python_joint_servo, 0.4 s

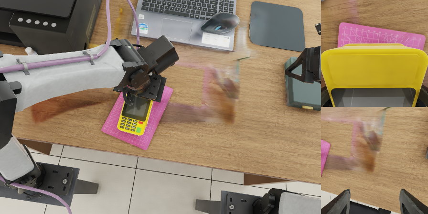R joints -7 84 89 -80 -17 -11, 298 -294 257, 28 27 -92, 15 -96 -23, 53. L joints -46 104 71 -44 -10 -38, 282 65 82, 28 -3 -96, -10 -99 0, 76. Camera -3 8 714, 35 -1 -94, 14 -99 6
right.servo_j([-0.114, 1.473, 1.553, -1.390, -0.304, -0.193])
right.gripper.move(0.053)
left.servo_j([-0.796, 1.810, 1.232, -0.774, -0.181, -0.671])
left.gripper.move(0.076)

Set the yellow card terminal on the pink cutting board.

right.gripper.move(0.054)
left.servo_j([-0.796, 1.825, 1.206, -0.717, -0.181, -0.673])
left.gripper.move(0.036)
